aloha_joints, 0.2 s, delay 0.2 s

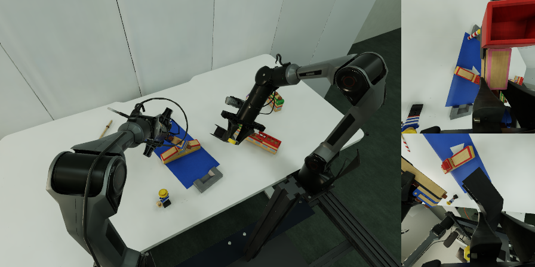R joints 14 87 -46 40 61 10, 208 -130 160, -15 57 -81, -39 -79 -48, 34. L joints -35 96 -55 4 18 -73, 342 71 159, 47 -32 -83, 43 -73 53, 31. Camera -179 207 804, 55 -30 -78, -48 -88 0
[-0.614, 1.680, -0.966, 0.071, 0.320, -1.271, 0.31, 0.236, 1.525, -0.809, 0.703, 1.061, 0.170, 0.34]

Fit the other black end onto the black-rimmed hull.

[-0.614, 1.680, -0.967, 0.067, 0.318, -1.267, 0.00, 0.392, 1.676, -0.850, 0.931, 1.108, -0.057, 0.00]
